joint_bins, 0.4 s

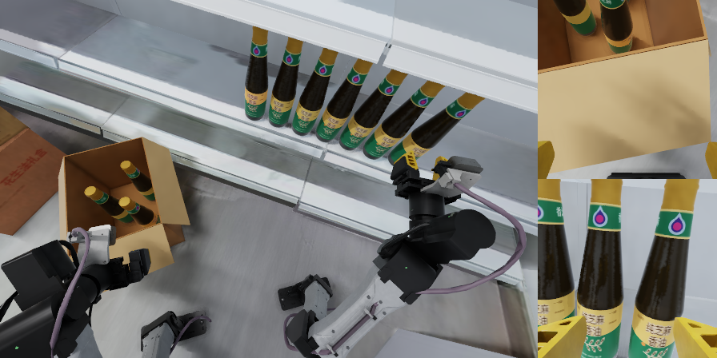R joints -59 58 87 -20 -32 -2, 221 -427 556, 89 -44 12, -45 -88 11, 54. L joints 21 63 90 -91 11 18, 194 271 323, 48 0 -88, 0 -100 0, 94. Camera 65 -6 905, 43 -20 -88, -23 -97 11

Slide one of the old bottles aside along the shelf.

125 142 124 191 144 157 146 128 128 128 128 128 128 255
